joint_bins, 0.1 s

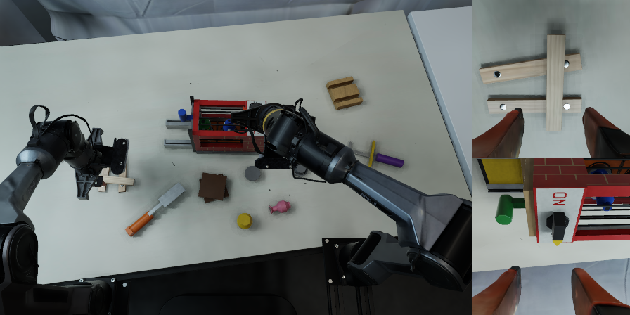R joints 41 85 -63 -29 50 -114, 319 -127 211, 57 -3 -82, 16 99 7, 34. L joints 2 99 -54 -2 52 98, 283 269 74, -1 0 -100, -98 20 1, 44. Camera 6 -2 869, 32 -7 -94, -14 -99 2

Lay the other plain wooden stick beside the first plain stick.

128 128 128 128 128 128 88 128 128 128 128 127 127 113
